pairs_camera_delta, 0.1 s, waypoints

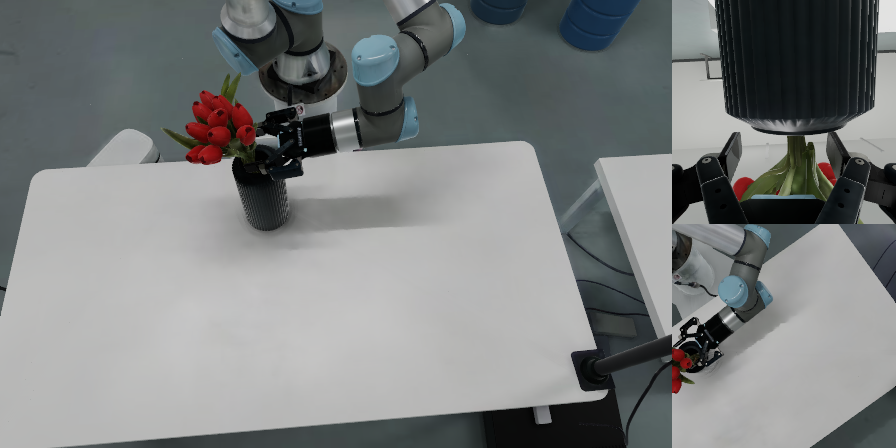R -164 -137 901, -98 18 12, 10 87 -48, 75. Camera 976, 1 -44 -90

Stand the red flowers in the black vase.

position x=+10 y=-4 z=-9 rotation rx=-0.1 ry=-0.2 rz=-0.2 grip=+13
